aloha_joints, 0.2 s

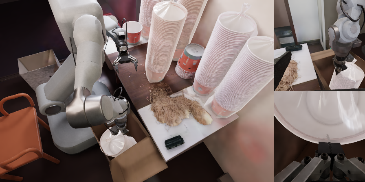R joints 37 -21 -143 115 -109 25 -31, 12 -458 -110, 2 -15 -99, -12 98 -15, 0. L joints 33 -59 47 -117 -31 8 28, 144 -242 221, -25 -96 -16, -97 25 0, 100. Camera -90 -791 919, 27 49 -83, 89 -45 2
[0.571, -1.030, 0.825, -2.040, -0.541, 0.148, 0.483, 1.00, 0.649, -0.360, -2.502, 2.004, -1.898, 0.441, -0.536, 0.00]

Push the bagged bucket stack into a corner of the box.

[0.571, -1.030, 0.825, -2.040, -0.541, 0.148, 0.483, 1.00, 0.596, -0.329, -2.464, 1.974, -1.879, 0.430, -0.508, 0.00]
